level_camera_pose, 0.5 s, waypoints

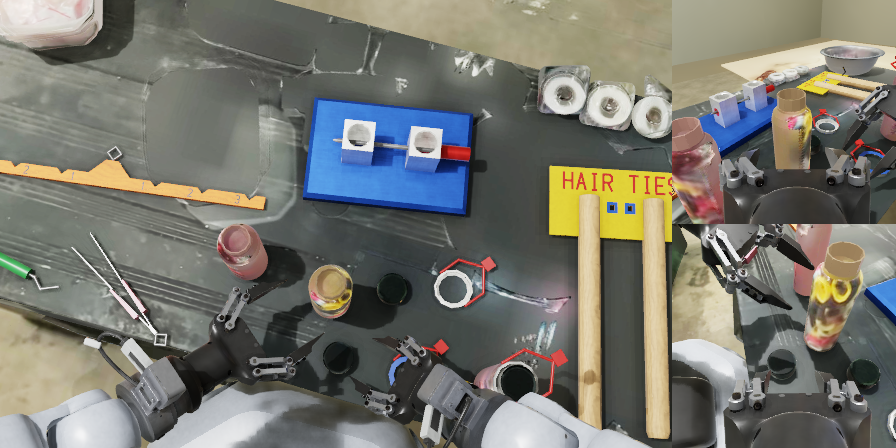R 40 1083 63, -53 77 35, 53 -2 85, 56. L -44 1031 124, 74 42 52, 58 0 -82, 82. Camera 1134, 0 98 22, 100 0 0
R510771266447577535553498585056 L489758281574542552558500418082

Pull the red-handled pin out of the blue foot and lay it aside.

R525764292453579539538478590051
